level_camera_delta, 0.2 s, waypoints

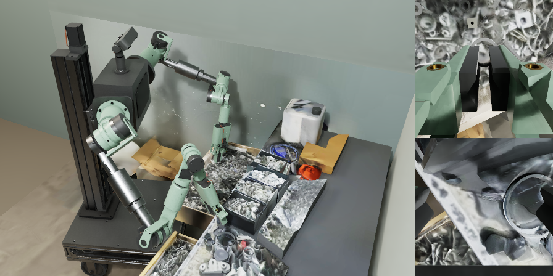R 42 1134 1112, 31 95 -1, 51 -18 -84, 75. L 51 1254 1644, -12 99 -11, -77 -17 -61, 7. Camera 1190, 0 56 83, 100 0 0

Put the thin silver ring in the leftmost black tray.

R500500500 L509455492498498497497
